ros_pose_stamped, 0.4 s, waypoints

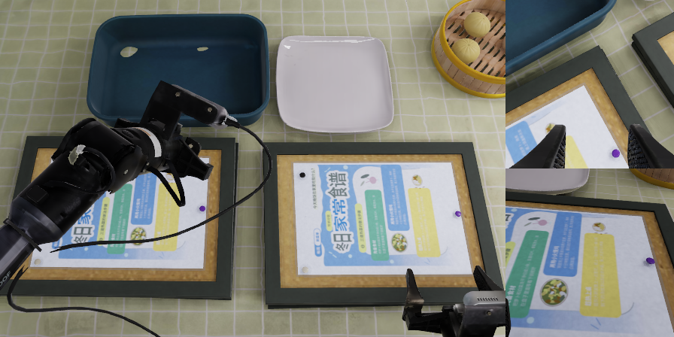R 170 -296 114, 92 3 -40, 6 -100 7, 95. L 331 104 219, 48 -24 -84, -48 -88 -2, 33. Camera 3 -7 866, 41 1 -91, 2 -100 0
right_pose: {position: {x: 0.1705, y: -0.2960, z: 0.1137}, orientation: {x: 0.836, y: 0.045, z: 0.547, w: 0.012}}
right_gripper: {position: 0.0954}
left_pose: {position: {x: 0.3312, y: 0.1036, z: 0.2190}, orientation: {x: 0.929, y: -0.241, z: 0.275, w: 0.058}}
left_gripper: {position: 0.0333}

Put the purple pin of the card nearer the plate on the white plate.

right_pose: {position: {x: 0.1815, y: -0.3073, z: 0.1329}, orientation: {x: 0.895, y: 0.011, z: 0.445, w: 0.020}}
right_gripper: {position: 0.0835}
left_pose: {position: {x: 0.3510, y: 0.0171, z: 0.1768}, orientation: {x: 0.925, y: -0.313, z: 0.205, w: 0.061}}
left_gripper: {position: 0.0223}
